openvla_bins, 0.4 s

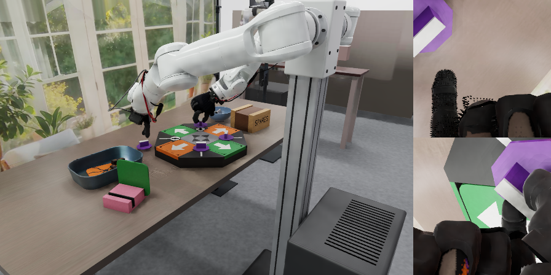R -29 -71 1406, 1 92 39, 100 -2 1, 9, tips 0 -144 190, 7 -147 179, 0 -131 118, 8 -123 102, 20 -127 101. L -262 -15 1306, 6 96 27, -44 -21 87, 34, tips -34 139 191, -17 173 186, -19 132 96, -3 134 89, 8 132 78. Camera 550, 0 -92 -38

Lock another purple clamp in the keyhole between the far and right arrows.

128 132 128 128 128 128 0 128 128 128 128 128 128 128 128 128 128 128 128 128 128 128 128 128 128 128 128 128 102 128 128 128 128 128 128 128 128 128 128 128 128 128 128 128
